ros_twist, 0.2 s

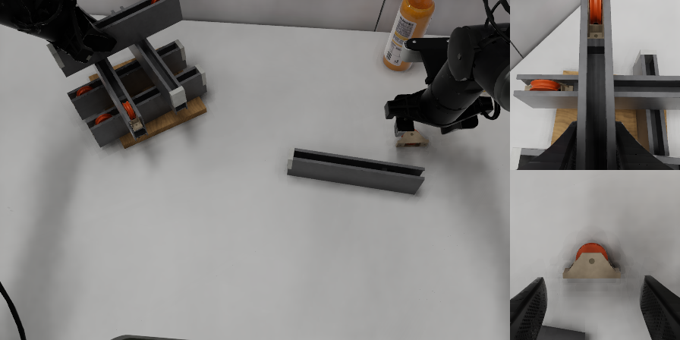R 459 -238 57, 18 2 -98, 14 -99 1, 64. L 509 250 146, 40 -48 -78, -76 -65 1, 21. Camera 25 -23 687, 47 5 -88, 10 -100 0

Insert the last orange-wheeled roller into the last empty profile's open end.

right_twist: {linear: {x: 0.000, y: 0.000, z: -0.019}, angular: {x: 0.01, y: -0.01, z: 0.00}}
right_gripper: {position: 0.065}
left_twist: {linear: {x: -0.006, y: 0.000, z: -0.012}, angular: {x: 0.00, y: 0.01, z: 0.00}}
left_gripper: {position: 0.042}
